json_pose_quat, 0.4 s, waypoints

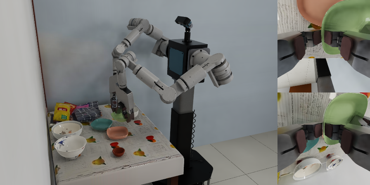R 559 44 108, 14 48 -87, -27 86 43, 15. L 516 162 103, -18 -28 -94, 24 -94 23, 16. Camera 993 1673 881, -32 -88 -34, -94 35 0
{"right": {"position": [0.559, 0.044, 0.108], "rotation": [0.101, -0.114, 0.959, 0.239], "gripper": 0.015}, "left": {"position": [0.516, 0.162, 0.103], "rotation": [0.129, 0.980, 0.108, -0.108], "gripper": 0.016}}

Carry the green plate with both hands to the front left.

{"right": {"position": [0.481, 0.094, 0.062], "rotation": [0.104, -0.099, 0.954, 0.262]}, "left": {"position": [0.443, 0.212, 0.057], "rotation": [0.091, 0.986, 0.083, -0.113]}}
